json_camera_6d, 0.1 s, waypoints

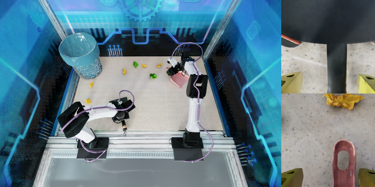R 243 -192 1162, -47 6 88, 64 -66 39, 56. L -139 168 991, -8 29 95, 97 -21 15, 56. Camera 967, -1 -50 -87
{"right": {"position": [0.243, -0.192, 1.162], "rotation": [-0.604, -0.748, -0.274, 0.641, -0.661, 0.390], "gripper": 0.056}, "left": {"position": [-0.139, 0.168, 0.991], "rotation": [-0.246, -0.932, 0.265, 0.966, -0.211, 0.151], "gripper": 0.056}}

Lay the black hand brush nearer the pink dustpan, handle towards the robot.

{"right": {"position": [0.242, -0.220, 1.130], "rotation": [-0.598, -0.711, -0.370, 0.641, -0.702, 0.311], "gripper": 0.056}, "left": {"position": [-0.135, 0.161, 0.997], "rotation": [-0.250, -0.935, 0.251, 0.966, -0.225, 0.125], "gripper": 0.056}}
